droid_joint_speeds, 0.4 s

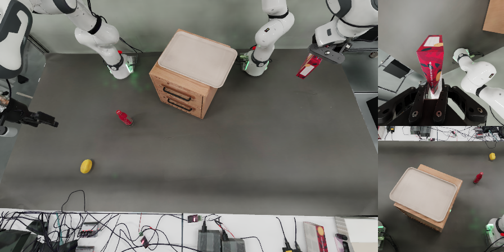R joints 40 -33 -28 -118 10 70 56, 277 98 477, -41 29 -86, -58 -81 0, 36. Camera 841 -464 1046, -34 -4 -94, -1 100 -4

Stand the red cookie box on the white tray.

[-0.28, 0.15, -0.10, 0.15, 0.05, -0.01, -0.04, 0.58]
